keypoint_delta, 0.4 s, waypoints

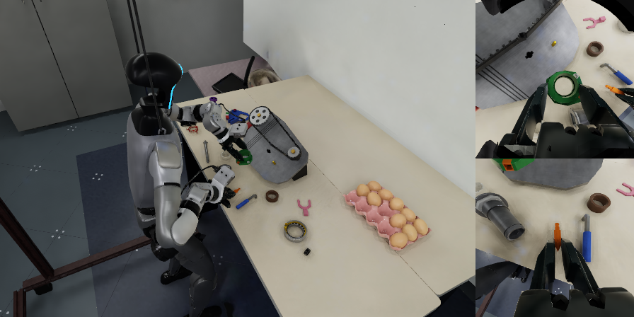R -20 837 745, 58 60 55, 70 -1 -72, 9. L 19 776 878, 67 73 -16, -27 3 -96, 47. Camera 863, 0 67 74, 100 0 0

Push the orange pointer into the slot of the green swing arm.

R496499501505502495492503507 L519540434500504534479508450
